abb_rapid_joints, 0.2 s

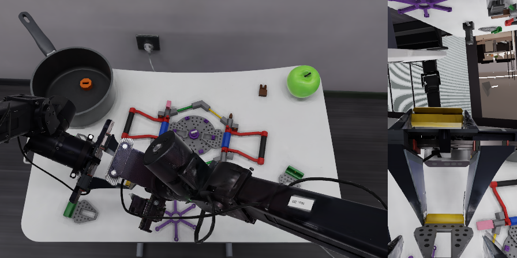R joints 59 95 61 -14 -2 -15, 230 73 169, 29 58 -76, 94 -33 11, 65. L joints -10 109 59 -55 66 -64, 245 102 138, -28 -88 -38, 94 -34 10, 40. Camera 19 -13 841, 42 -2 -91, 0 -100 2
T_ROB_R: MoveAbsJ [58.5,95.4,61.1,-14.4,-2.1,-14.9], vmax, fine, tool0;
T_ROB_R: g_MoveTo 65.3;
T_ROB_L: MoveAbsJ [-9.7,108.6,59.3,-55.2,65.5,-64.4], vmax, fine, tool0;
T_ROB_L: g_MoveTo 40.0;

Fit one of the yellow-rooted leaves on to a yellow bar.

T_ROB_R: MoveAbsJ [58.5,97.0,61.5,-12.9,-2.2,-15.0], vmax, fine, tool0;
T_ROB_R: g_MoveTo 66.0;
T_ROB_L: g_MoveTo 0.0;
